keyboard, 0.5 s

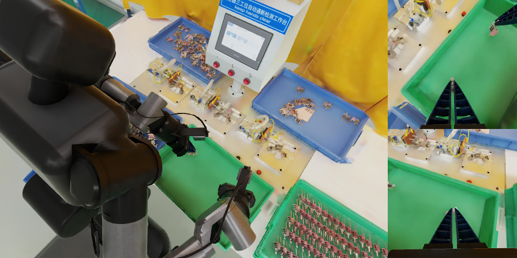R 160 903 275, 22 79 58, 94 -1 -35, 6. L -4 895 427, 53 85 -3, -6 0 -100, 4. Camera 959, 0 86 50, 100 0 0

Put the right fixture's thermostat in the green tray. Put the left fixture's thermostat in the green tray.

R> f10 x6 L> f14 x4
